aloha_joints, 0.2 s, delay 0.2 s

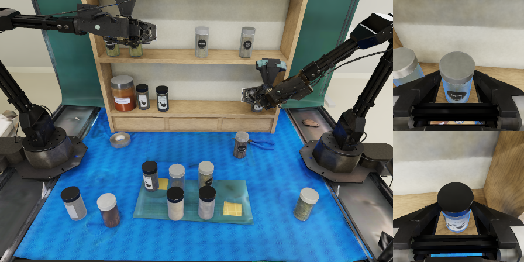R joints -8 -5 51 -73 69 131, 219 -239 155, 89 -6 -44, -7 -100 1, 41. L joints 4 -14 18 70 89 -95, 214 199 365, 93 9 -34, 10 -100 0, 41. Camera -621 5 603, 81 -1 -59, 0 -100 2
[0.077, -0.247, 0.319, 1.215, 1.562, -1.652, 0.66, -0.135, -0.092, 0.888, -1.275, 1.200, 2.281, 0.66]

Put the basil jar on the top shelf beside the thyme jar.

[0.079, -0.248, 0.322, 1.215, 1.562, -1.652, 0.87, -0.126, -0.093, 0.887, -1.270, 1.206, 2.281, 0.86]
